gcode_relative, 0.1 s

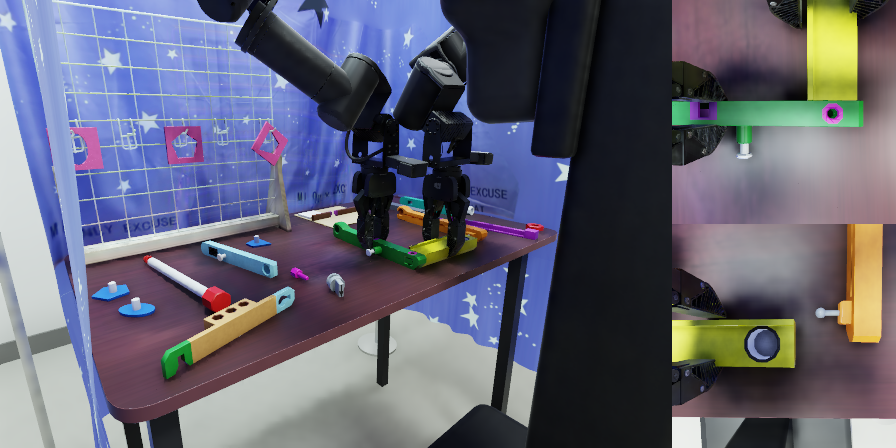R 120 -38 15, 0 -1 -100, -100 3 0, 41. L 236 54 16, 0 0 -100, 3 100 0, 22. Camera -332 594 281, 76 -59 -27, -61 -79 -1

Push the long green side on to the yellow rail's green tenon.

T1 G91 G1 X0.2 Y-0.3 Z0.0 A0.0 B0.0 C0.0 S57.5
T2 G91 G1 X0.1 Y-1.0 Z0.0 A0.1 B0.0 C0.3 S37.5
